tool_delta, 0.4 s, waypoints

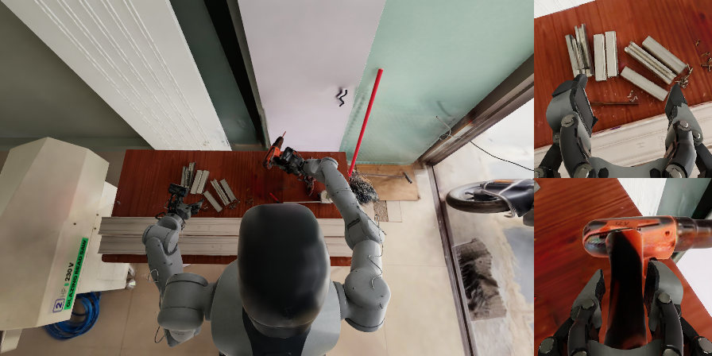R 50 1161 513, -77 50 39, 45 0 89, 44. L -334 1047 299, 19 61 76, 96 3 -27, 78. Camera 1237, -2 94 35, 100 2 0

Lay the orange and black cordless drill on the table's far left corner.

R603380555505509497485 L565527556496477508491
